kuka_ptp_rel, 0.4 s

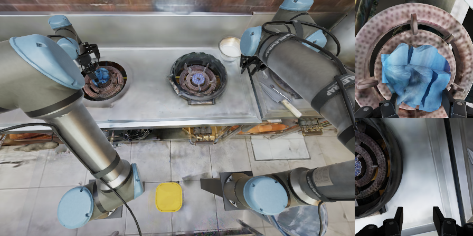R joints -84 -98 -102 -71 91 18, 534 -386 196, 0 0 -100, -22 -98 0, 47. L joints -68 -126 -85 -66 91 91, 647 435 36, -14 -6 -99, -92 -36 15, 63. Camera 73 3 768, 37 -5 -93, -5 -100 3

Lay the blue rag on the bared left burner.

R: GRIP(47.5)
L: PTP_REL {A1 0.02, A2 0.28, A3 -0.11, A4 -0.13, A5 -0.04, A6 0.01}
L: GRIP(73.4)
